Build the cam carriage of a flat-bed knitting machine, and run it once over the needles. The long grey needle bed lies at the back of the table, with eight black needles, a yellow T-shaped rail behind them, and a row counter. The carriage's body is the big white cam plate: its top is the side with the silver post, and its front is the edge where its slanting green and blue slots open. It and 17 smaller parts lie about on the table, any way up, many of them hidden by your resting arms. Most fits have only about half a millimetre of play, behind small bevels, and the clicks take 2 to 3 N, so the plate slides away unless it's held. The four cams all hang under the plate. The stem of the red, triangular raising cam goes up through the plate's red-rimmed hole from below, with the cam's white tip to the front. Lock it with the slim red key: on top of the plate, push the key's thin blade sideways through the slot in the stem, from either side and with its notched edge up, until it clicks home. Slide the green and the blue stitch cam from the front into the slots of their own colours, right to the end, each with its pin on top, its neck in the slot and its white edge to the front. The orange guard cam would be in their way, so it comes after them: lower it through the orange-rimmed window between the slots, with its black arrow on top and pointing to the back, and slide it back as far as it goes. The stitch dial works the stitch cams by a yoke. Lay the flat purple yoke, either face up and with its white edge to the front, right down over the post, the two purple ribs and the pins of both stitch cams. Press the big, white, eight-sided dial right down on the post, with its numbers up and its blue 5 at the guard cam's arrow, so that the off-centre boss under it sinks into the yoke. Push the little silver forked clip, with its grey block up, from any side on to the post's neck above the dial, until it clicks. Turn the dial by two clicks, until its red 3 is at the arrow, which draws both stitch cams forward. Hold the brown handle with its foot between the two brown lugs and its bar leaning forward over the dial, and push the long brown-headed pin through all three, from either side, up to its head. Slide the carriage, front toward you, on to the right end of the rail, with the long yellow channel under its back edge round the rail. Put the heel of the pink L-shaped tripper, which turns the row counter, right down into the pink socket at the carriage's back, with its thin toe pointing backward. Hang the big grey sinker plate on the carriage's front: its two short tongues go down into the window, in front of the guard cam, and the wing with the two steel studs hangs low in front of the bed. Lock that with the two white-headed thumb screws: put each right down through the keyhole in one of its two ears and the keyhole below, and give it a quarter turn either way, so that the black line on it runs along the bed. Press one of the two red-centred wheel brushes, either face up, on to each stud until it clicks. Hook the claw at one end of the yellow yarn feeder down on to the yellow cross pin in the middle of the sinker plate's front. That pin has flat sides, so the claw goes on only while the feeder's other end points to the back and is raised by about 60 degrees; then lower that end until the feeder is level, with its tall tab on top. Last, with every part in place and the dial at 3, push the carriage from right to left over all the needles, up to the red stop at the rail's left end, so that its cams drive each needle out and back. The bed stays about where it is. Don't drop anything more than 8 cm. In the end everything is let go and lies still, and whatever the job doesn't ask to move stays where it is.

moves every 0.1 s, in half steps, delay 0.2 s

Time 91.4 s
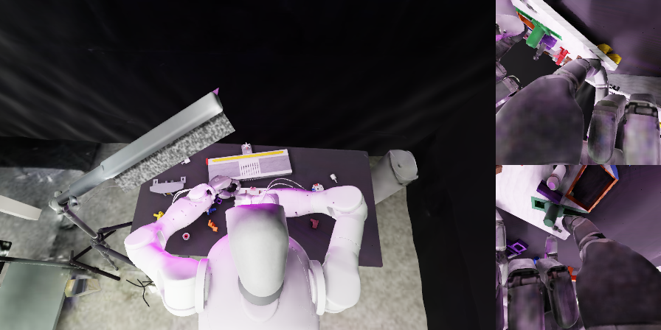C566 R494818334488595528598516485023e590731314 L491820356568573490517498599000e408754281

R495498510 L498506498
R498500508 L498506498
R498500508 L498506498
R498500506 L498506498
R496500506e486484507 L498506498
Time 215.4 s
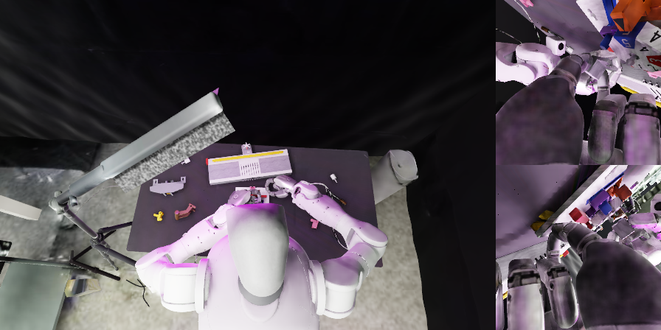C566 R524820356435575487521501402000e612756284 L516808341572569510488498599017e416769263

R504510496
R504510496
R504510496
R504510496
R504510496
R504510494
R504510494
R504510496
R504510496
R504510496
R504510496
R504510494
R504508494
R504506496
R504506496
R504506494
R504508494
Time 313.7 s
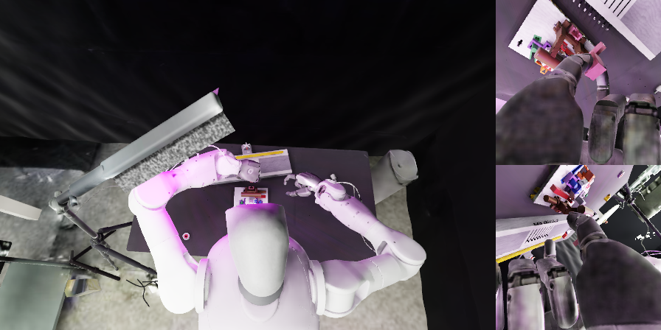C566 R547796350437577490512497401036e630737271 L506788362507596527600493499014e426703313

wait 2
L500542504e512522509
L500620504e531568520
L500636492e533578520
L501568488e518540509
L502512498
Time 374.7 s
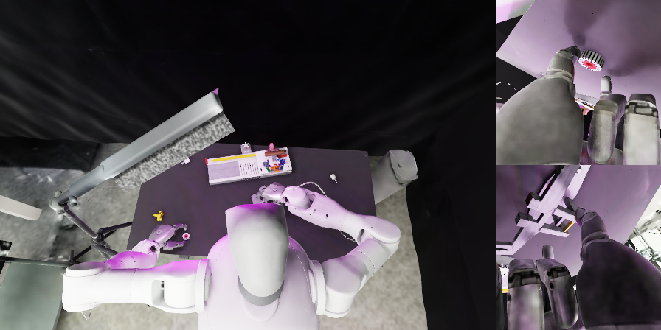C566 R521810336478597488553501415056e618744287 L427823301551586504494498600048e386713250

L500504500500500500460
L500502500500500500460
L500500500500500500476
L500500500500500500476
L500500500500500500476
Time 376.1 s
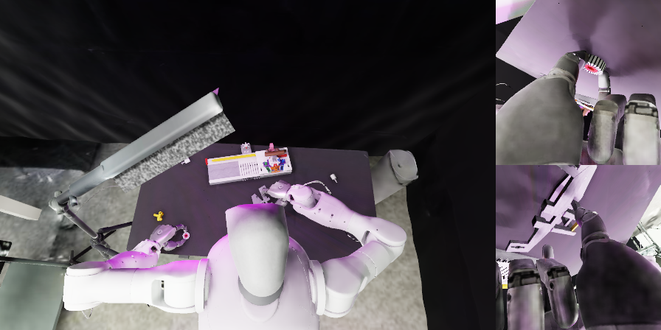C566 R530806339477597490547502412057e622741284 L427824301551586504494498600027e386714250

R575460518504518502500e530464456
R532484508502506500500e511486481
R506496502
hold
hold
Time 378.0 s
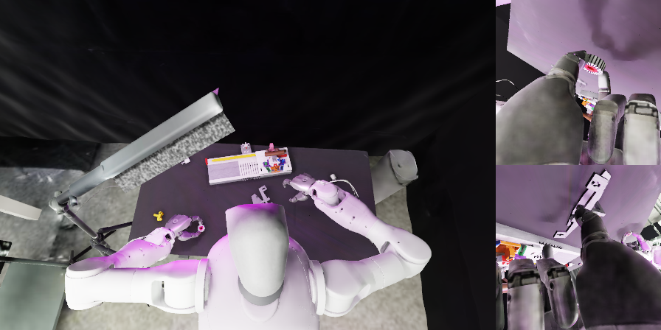C566 R549797345475597497533506406057e631731272 L447817310555583495504503600027e386717252

L645500554496514496490e524594543
L657488559498512498490e536606542
L655472560502508498490e548612539
L641456564504500500490e559608529
L619448564506494500490e565602522
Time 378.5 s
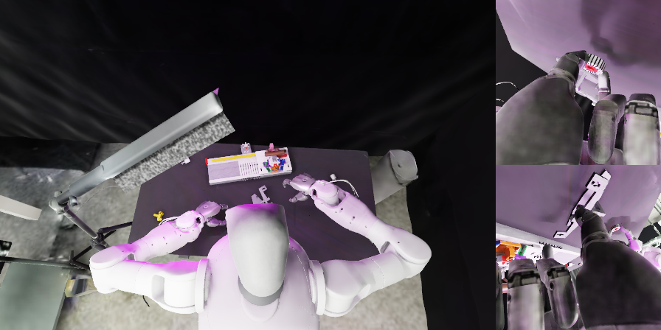C566 R549797345475597497533506406057e631731272 L481817324555583487515505599027e392738262

L591444561506490500490e567588514
L563448551504488502490e562572507
L540460538502488502490e550552503
L521476523500492500490e530530500
L508490508e512510499
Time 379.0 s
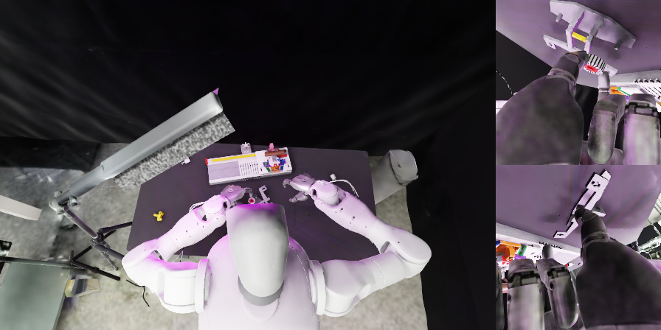C566 R549797345475597497533506406057e631731272 L505804339554584495507501600027e407761266

hold
hold
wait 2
L503518514502496500490e516514497
L514558537502488502490e552544493
L526588541498484504490e581560488
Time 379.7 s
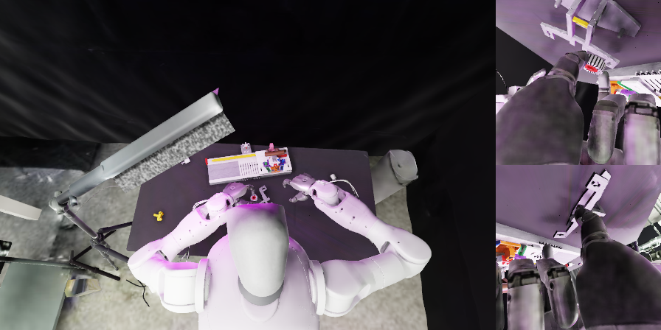C566 R549797345475597497533506406057e631731272 L507802342554584497504501600027e412765266

L527576523496488502490e571548488
L516532507e532520494
L506504502
hold
hold
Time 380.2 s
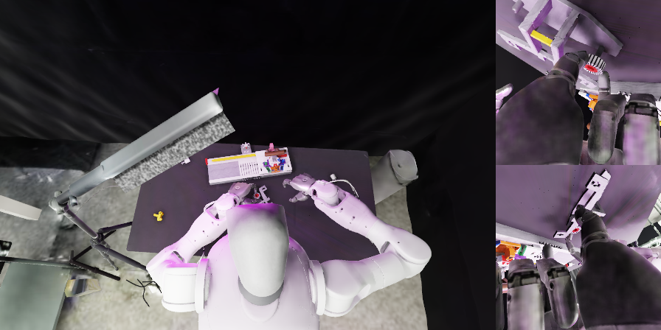C566 R549797345475597497533506406057e631731272 L511817349552586501495502600027e424774264

hold
L500502500
L500506498
L500508498
L498508498500500502490
L500506500e511508491
L500508500e513508489
L500508498
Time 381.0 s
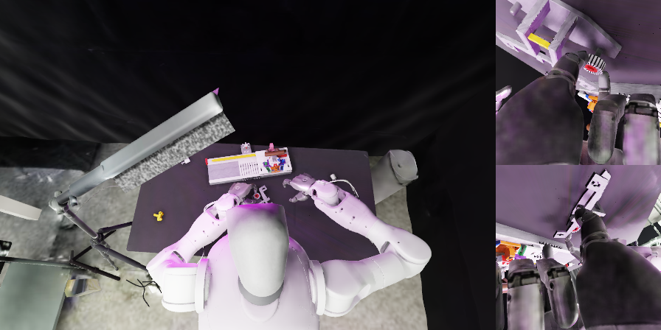C566 R549797345475597497533506406057e631731272 L511818349551586501495502600027e425775264

L500508500
L500504500
hold
hold
hold
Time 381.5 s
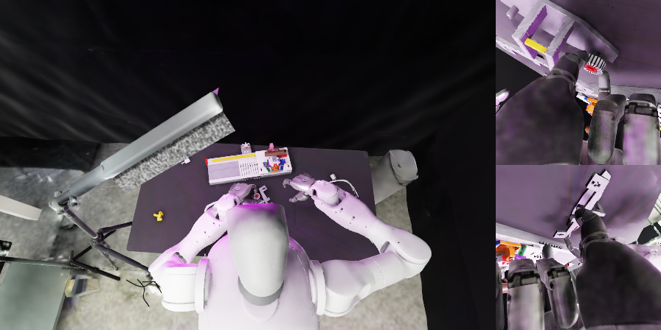C566 R549797345475597497533506406057e631731272 L511820349551586501495502600027e426776263

hold
L500504500
L500506500
L500508500
L500508500
L500506500
L500506500
L502508500
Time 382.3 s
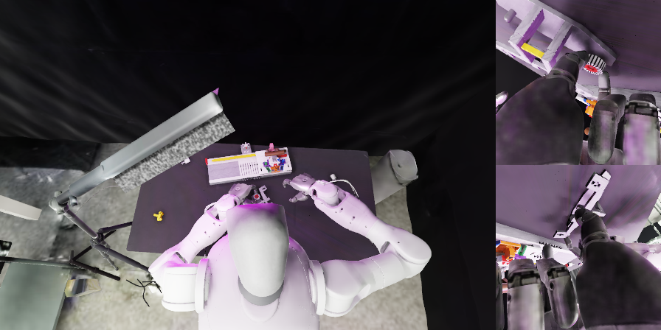C566 R549797345475597497533506406057e631731272 L511821349551586501495502600027e426776263

L502506500
L500504500
L500504500
L500506500
L500506500
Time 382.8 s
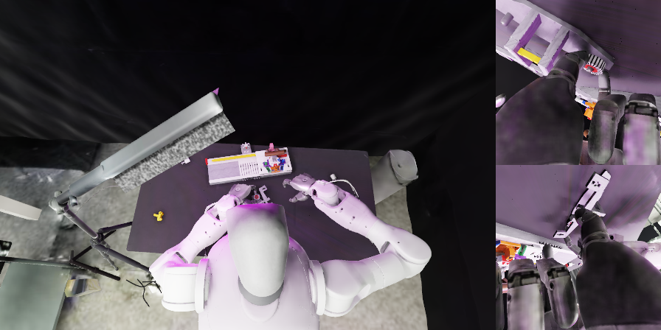C566 R549797345475597497533506406057e631731272 L511823349551586501495502600027e427776263

L500506498
L498506498
L498504498
L498504498
L498506498
L498506498
L498504498
L498504496
L498506496
L498506498
L498504498
L498504498
L498504498
L500502498
L500502500
L498502500500500502524
L498502498500500500524
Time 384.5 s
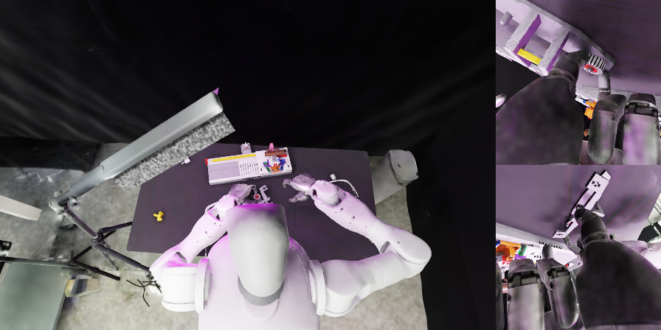C566 R549797345475597497533506406057e631731272 L511823349552586501495501600027e427776263

L498502498500500500520
hold
hold
hold
hold
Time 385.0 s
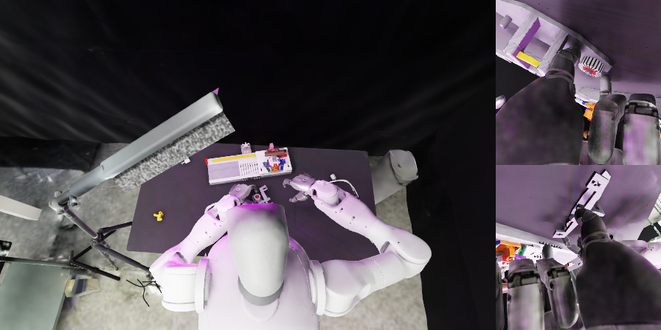C566 R549797345475597497533506406057e631731272 L511824349551586501495501600046e427776263

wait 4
L494488502e494498500
L482466501e482492497
L478464499e478490495
L486484499e490496497
L496498500
hold
hold
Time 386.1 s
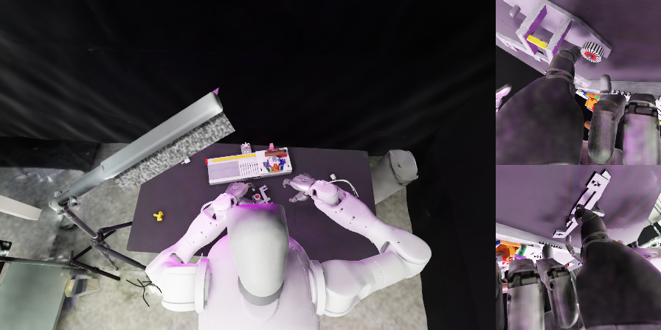C566 R549797345475597497533506406057e631731272 L508818349551586502495501600046e423774263

hold
L489480509498504506500e489488519
L471440524495510518500e465464556
L464430528497510520500e459456562
L479464515499506512500e478476531
L494494502
hold
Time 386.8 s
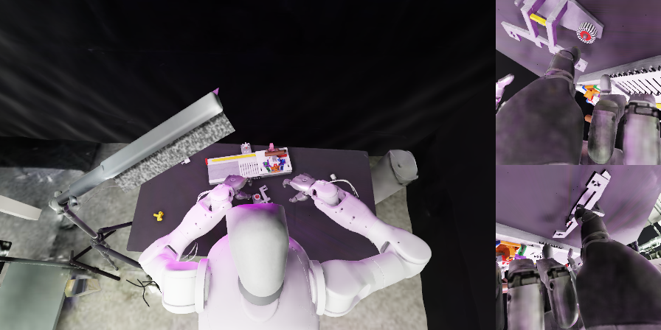C566 R549797345475597497533506406057e631731272 L503808353543590496501504600046e418769271

hold
hold
L496500504e498496504
L485504513500504506500e491488516
L466508528501508514500e484472533
L446510543503510522500e476458545
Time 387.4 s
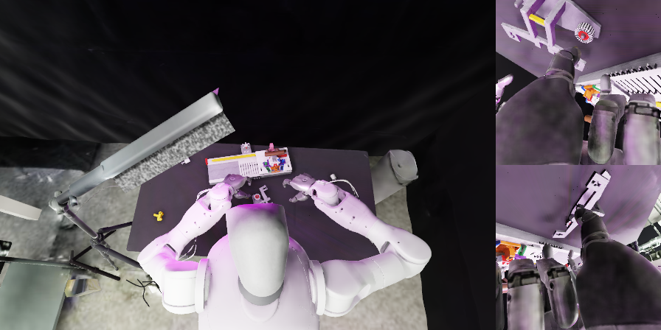C566 R549797345475597497533506406057e631731272 L502808353541591496502504600046e417767273

L419508556502508528500e469444550
L392498568502506532500e465432550
L368486579502502534500e463422546
L347470582502496534500e464416538
L332454577500490532500e463414526
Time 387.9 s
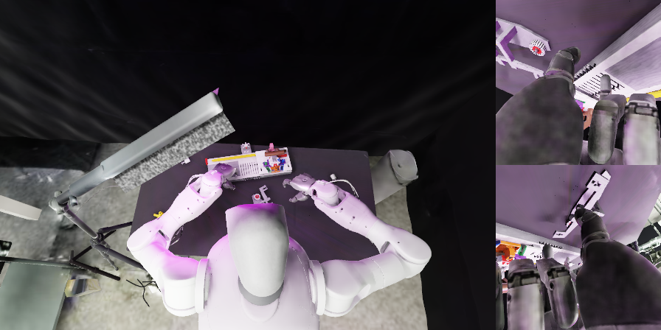C566 R549797345475597497533506406057e631731272 L481810367517598495508504600046e410753283

L324440571500484528500e465416516
L327432559501482524500e468422504
L342428542501482518500e472434496
L366434527501482512500e478446491
L401448517502486508500e484460493
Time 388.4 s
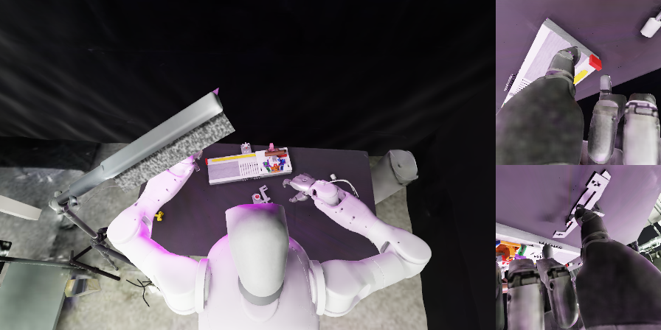C566 R549797345475597497533506406057e631731272 L436796385492600495495505600046e401733289

L443468509500492506500e492478496
L480488501e496492498
hold
hold
hold
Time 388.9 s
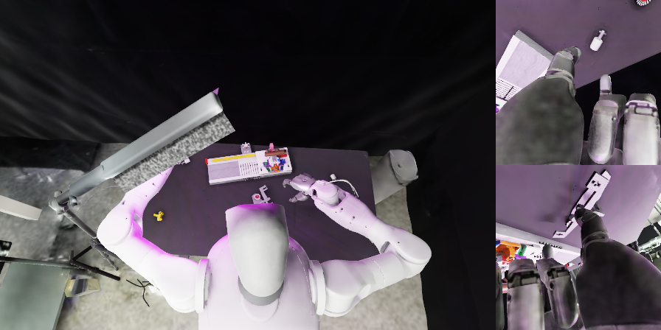C566 R549797345475597497533506406057e631731272 L419787388486599494486504599046e398725288

hold
L494510504e502502502
L481532511500496500500e508508508
L467562518500494500500e515516517
L453584519502492502500e523522523
L441592517502492506500e527528525
L433592512502492508500e531530526
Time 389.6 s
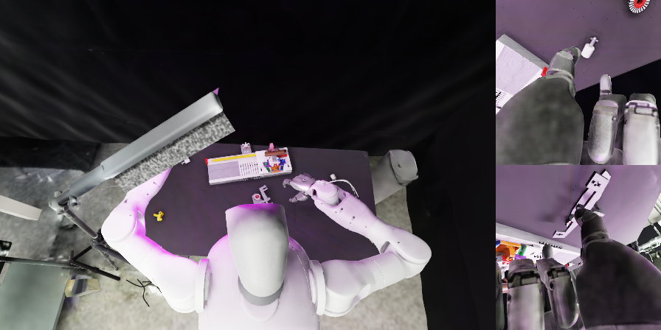C566 R549797345475597497533506406057e631731272 L412797391486599494483504598046e401728291

L433584508503494510500e531528526
L440566505503498512500e529526522
L454546502503500510500e523522515
L474528499502500506500e514512509
L492512500e506504504
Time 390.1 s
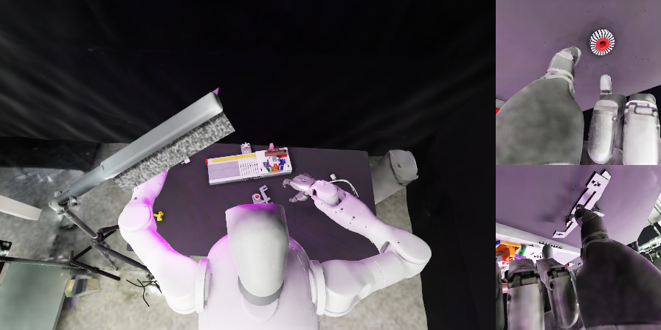C566 R549797345475597497533506406057e631731272 L395817393478597496477499597046e408734296

hold
hold
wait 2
L500502500
L498506500
L498508498
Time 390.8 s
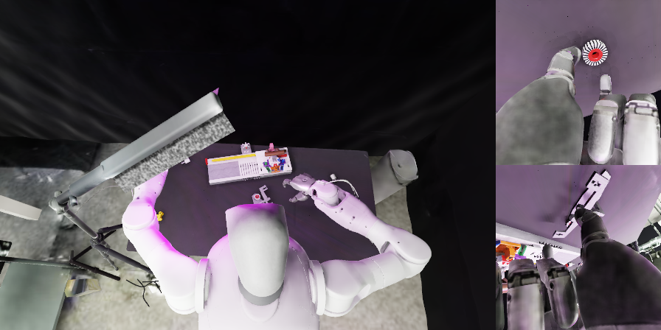C566 R549797345475597497533506406057e631731272 L393820393476597496477498597046e410736298

L500508498
L498508500
L498508500
L498508498
L500506498
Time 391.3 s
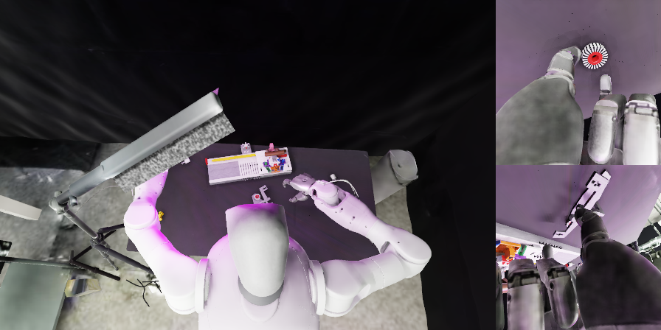C566 R549797345475597497533506406057e631731272 L392821393476597496477498597046e411737298

L500506500
L498506500
L498508500
L498506500
L500504500500500500489
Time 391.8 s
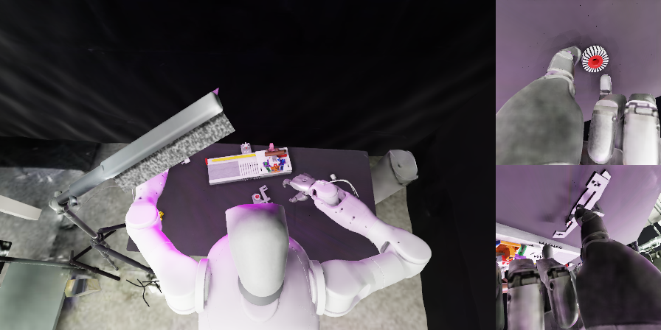C566 R549797345475597497533506406057e631731272 L392823393476597496477498597046e411737298

L500502500500500500489
L500502500500500500460
L500502498500500500465
L500502498500500500477
L500500500500500500477
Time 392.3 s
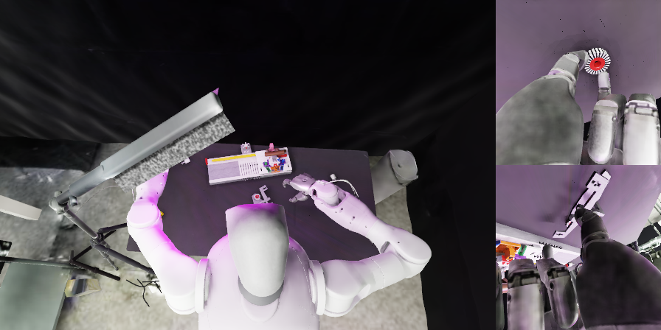C566 R549797345475597497533506406057e631731272 L392824393476597496477498597026e412738299

L500500500500500500477
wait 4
L500476502e486486493
L498420504e459456480
L492376504e444436469
L492396498e456448470
L494452498e481478485
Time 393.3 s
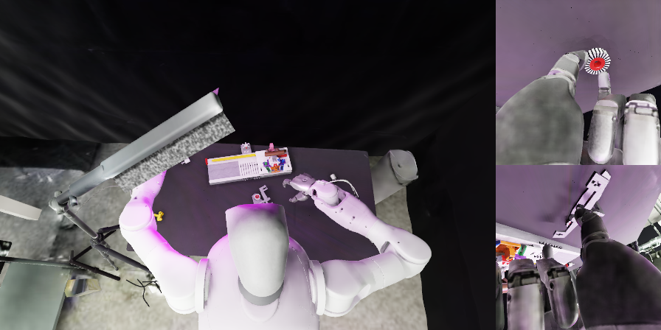C566 R549797345475597497533506406057e631731272 L393813393476597496478499597026e408733296

L498490500
hold
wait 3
L518500507500504500490e504500504
L571502516500520500490e509500513
L643506522500540500490e517498521
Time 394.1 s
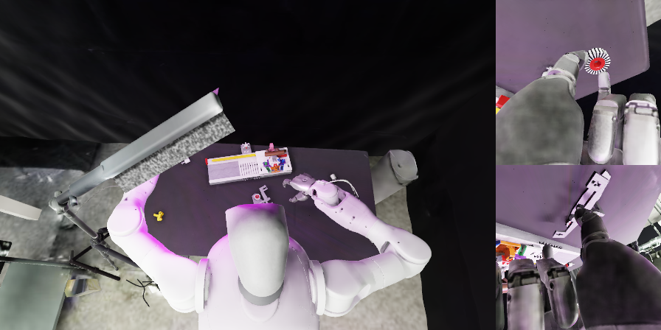C566 R549797345475597497533506406057e631731272 L392804393476597496478498597026e403727294

L707508517502558500490e526496529
L756506498502572500490e534494538
L786502463502582500490e542492542
L799500422502590500490e548488545
L789498377502594500490e552486545
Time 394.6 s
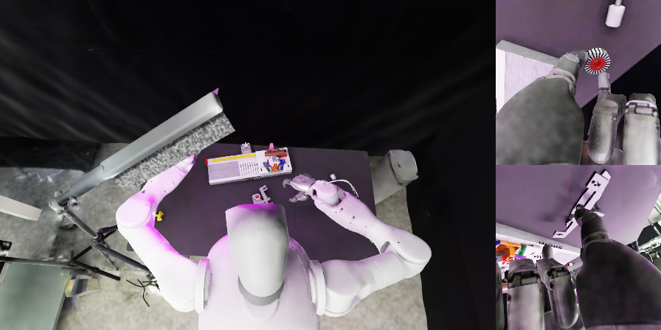C566 R549797345475597497533506406057e631731272 L443805394477597509527497596026e409726300

L763496338500594500490e554484541
L721496310500590500490e554482537
L673496299500584500490e550480533
L625496304498576500490e545480526
L581496328496562500490e539482520
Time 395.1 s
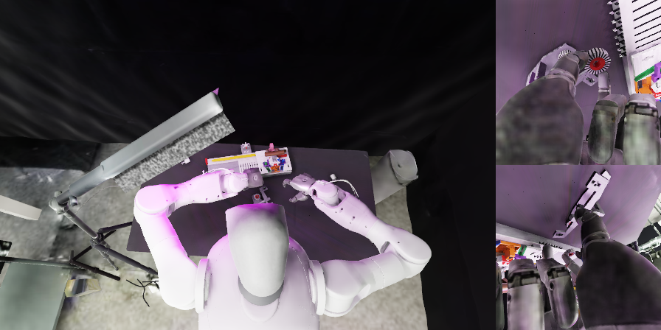C566 R549797345475597497533506406057e631731272 L511805354492597524590496543026e422722311

L547496370498546500490e527486513
L522498423498526500490e516492507
L507500472498510500490e506496502
L500500496
hold
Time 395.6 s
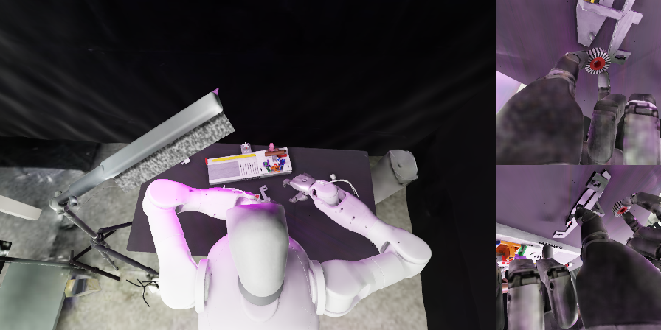C566 R549797345475597497533506406057e631731272 L527804320503597523600496501026e430719315

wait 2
L500526502e506514500
L500574502e520540503
L500584496e524546501
L500542494e512524501
L502508496
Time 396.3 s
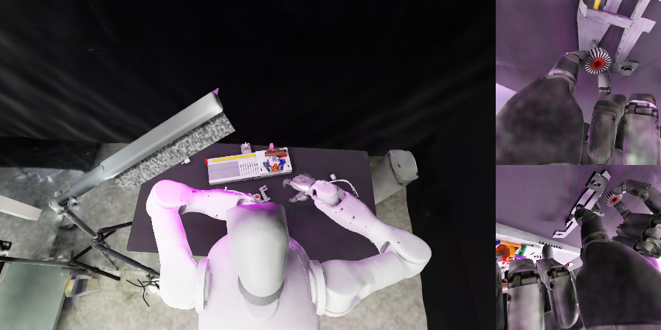C566 R549797345475597497533506406057e631731272 L527814320503597523600497500026e432723315

hold
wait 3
L500500504502498500490
L502500508
L502500508502500498490e519474511
L502500508e525464513
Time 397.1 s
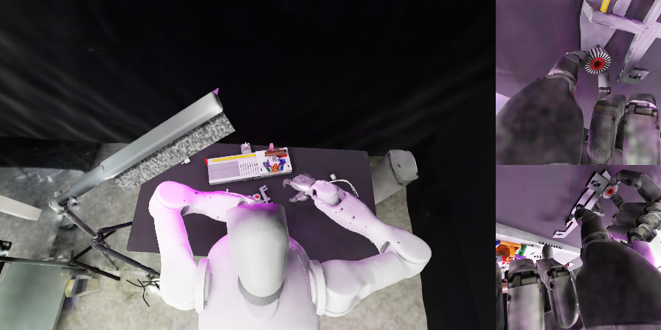C566 R549797345475597497533506406057e631731272 L527817320503597524600497501026e434725316

L503498510
L502500504
L500502500e520478507
L500506500502500500490e526472509
L502506504
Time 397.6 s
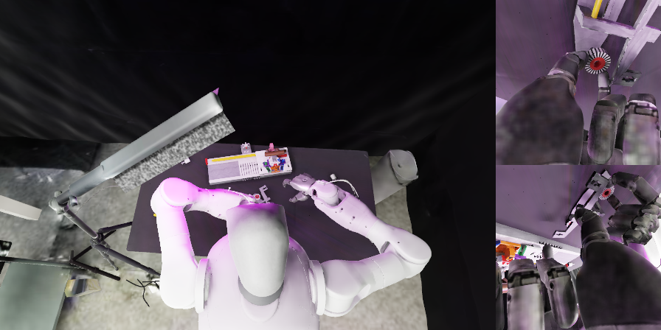C566 R549797345475597497533506406057e631731272 L528817322504597524600496501026e437721317

L500506502
L500506500
L500508498e524482505
L500506498e528476507
L502502502
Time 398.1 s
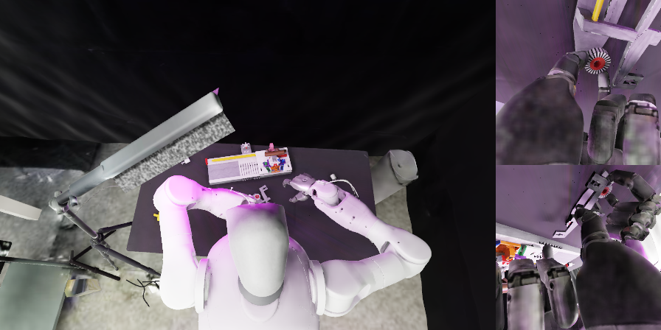C566 R549797345475597497533506406057e631731272 L528819322504597525600496501026e441718319

L500506502
L498504500
Le508492502
Le510492503
hold
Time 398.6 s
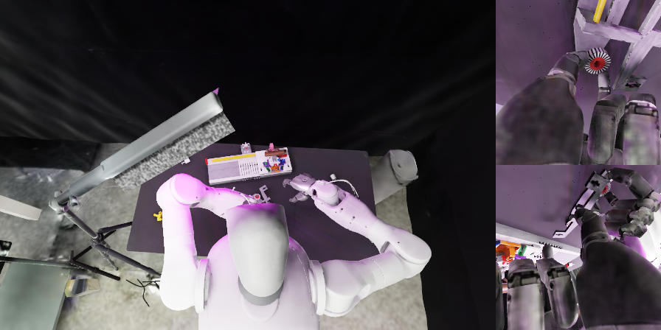C566 R549797345475597497533506406057e631731272 L528820322504597525600496501026e444716319

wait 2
L500504500
L500506500
L500508500
L500508500
L500506500e518490503
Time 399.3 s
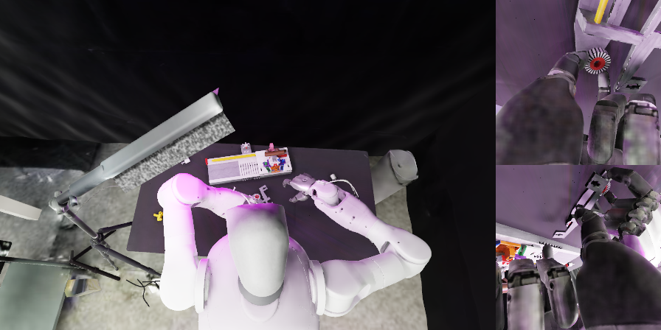C566 R549797345475597497533506406057e631731272 L528820322504597525600496501026e446715320

L500506500e520488503
L502506500
L500506500
L500506500
L500506500
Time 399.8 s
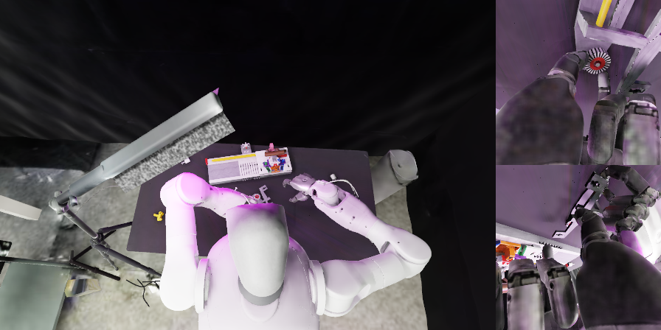C566 R549797345475597497533506406057e631731272 L528822322504597525600496501026e448715320

L500506500
L498506498
L498506498e510496501
L498506498e510496501
L496506498
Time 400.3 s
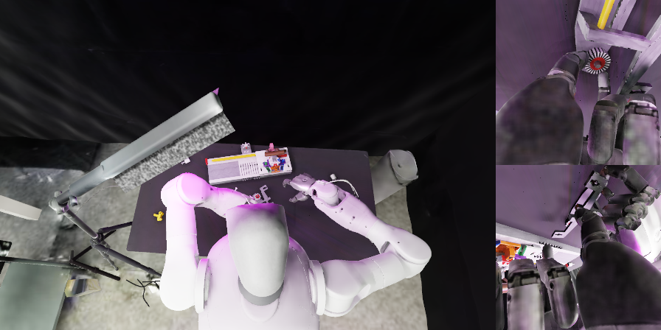C566 R549797345475597497533506406057e631731272 L528823322505597526600495501026e449715320

L496506498
L496506498
L494506498
L494506498
L496506498
L496506498
L494506498
L494506498
L496506498
L496506498
L496504498
L498502500
L498502500500500502525
L498502500500500502525
L498502500500500502520
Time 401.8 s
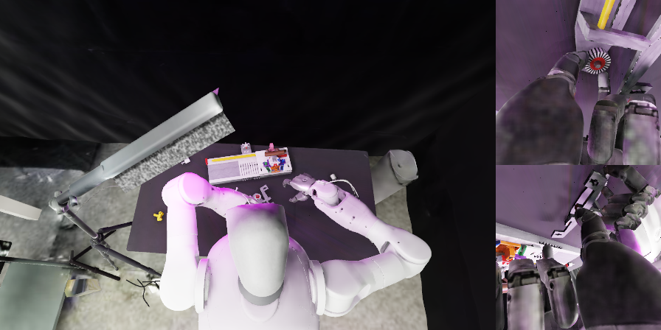C566 R549797345475597497533506406057e631731272 L529823322505597525600495501026e450715320

hold
hold
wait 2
L500488496
L498478494
L498472494
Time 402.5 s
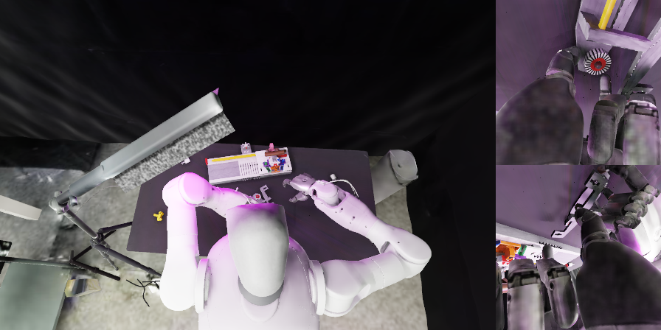C566 R549797345475597497533506406057e631731272 L528822322504597525600496501046e450714320

L500480496
L500492500
hold
hold
hold
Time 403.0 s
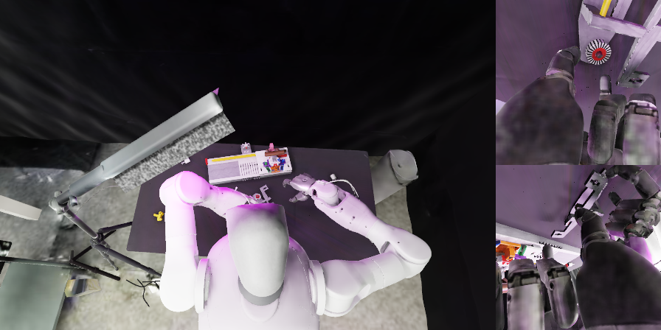C566 R549797345475597497533506406057e631731272 L528818321504597525600496501046e447712320

L500492494496494496500e484506497
L499474476487484489500e448518491
L494454462479472483500e411530479
L486436461477464479500e388536466
L480426471479462479500e386534454
L477434483485468483500e405528451
L482458493490480491500e440518465
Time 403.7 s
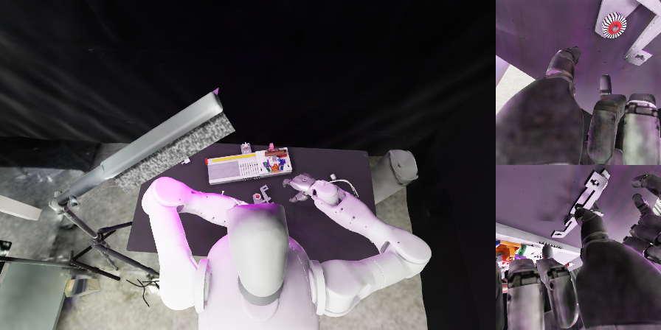C566 R549797345475597497533506406057e631731272 L527807313513598512596484524046e430717315

L490484499496492498500e477506485
hold
hold
hold
hold
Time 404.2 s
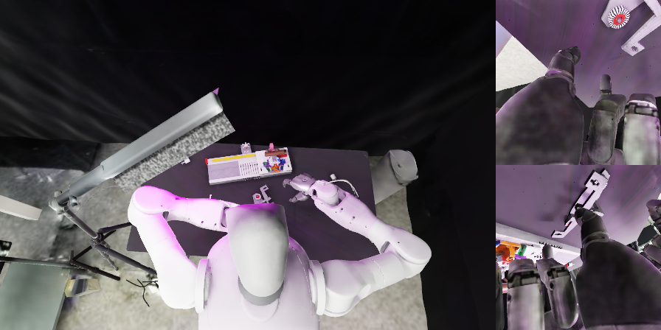C566 R549797345475597497533506406057e631731272 L524799311517598509591481536046e417721308

L500498508498496496500e492506494
L494490534492484492500e473522479
L476484569485466487500e452538457
L447486595479452483500e435544436
L410492613479446483500e428542418
L372500615479442485500e429532406
L344508602481442489500e435516404
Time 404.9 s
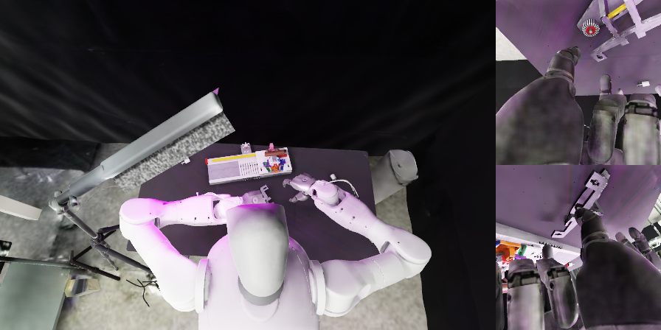C566 R549797345475597497533506406057e631731272 L516796328527596503575477562046e408727298

L339508581486450493500e447502413
L363506555490462497500e462494432
L412504529494478500500e478494459
L465502510498492500500e493496484
L494500502
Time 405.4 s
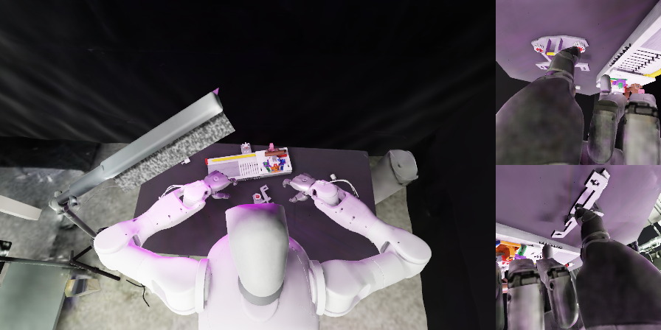C566 R549797345475597497533506406057e631731273 L480796350533594504540482590046e394731277

hold
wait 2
R492506496500498498500e498504504
R475516485499492490500e489518515
R453528471497484482500e478534529
R434532464497480476500e466550536
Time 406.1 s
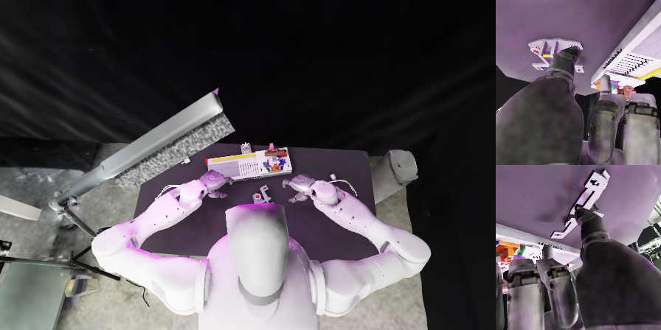C566 R548798344477597496535505406057e630733274 L478797351533594504538483591046e393730276

R426530460500478472500e456562540
R422522462505478472500e446570535
R426510470511482473500e440574529
R431498476513488475500e435574521
R441488483515494479500e435568513
